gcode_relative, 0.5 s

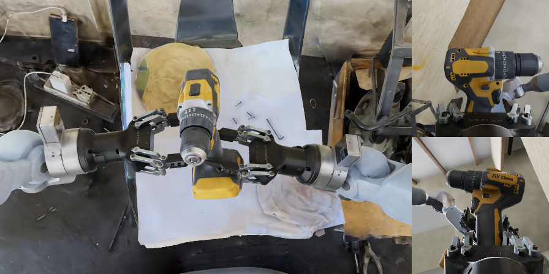R 350 1 292, 17 92 35, 96 -8 -25, 49. L 359 10 331, 0 -99 14, -90 7 44, 73. Camera 113 27 1291, 25 -2 -97, -9 -100 0

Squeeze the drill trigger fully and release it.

T1 G91 G1 X0.0 Y0.0 Z0.0 A0.0 B0.0 C0.0 S6.8
T2 G91 G1 X0.9 Y-8.3 Z0.2 A0.0 B0.3 C0.0 S45.1
